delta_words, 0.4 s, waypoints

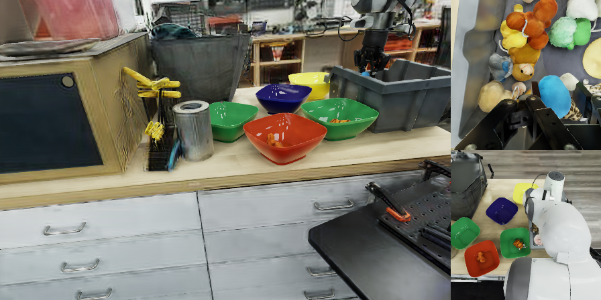R 510 276 989, -2 100 2, 39 3 -92, 42. Camera 402, -3 49 87, 100 7 0

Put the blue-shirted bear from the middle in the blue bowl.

R left 44 up 100 near 6 tipnear 1 cw 1 tipright 1 close 40
